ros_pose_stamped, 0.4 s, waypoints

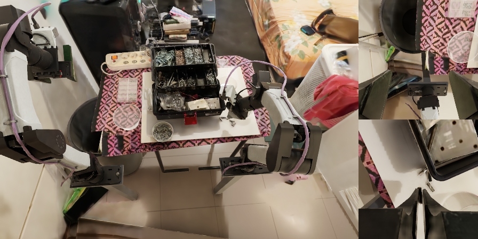R 204 -262 61, 23 59 -77, 93 -38 -2, 6. L 269 352 287, 46 -1 -89, -1 -100 1, 87. Camera -199 -20 836, 46 -3 -89, -7 -100 -1
right_pose: {position: {x: 0.2040, y: -0.2624, z: 0.0610}, orientation: {x: -0.782, y: -0.523, z: -0.277, w: 0.195}}
right_gripper: {position: 0.0060}
left_pose: {position: {x: 0.2694, y: 0.3521, z: 0.2871}, orientation: {x: 0.971, y: -0.003, z: 0.238, w: 0.004}}
left_gripper: {position: 0.0870}

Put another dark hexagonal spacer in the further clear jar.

right_pose: {position: {x: 0.2008, y: -0.2615, z: 0.0708}, orientation: {x: -0.786, y: -0.517, z: -0.279, w: 0.194}}
right_gripper: {position: 0.0000}
left_pose: {position: {x: 0.2693, y: 0.3520, z: 0.2872}, orientation: {x: 0.971, y: -0.003, z: 0.238, w: 0.004}}
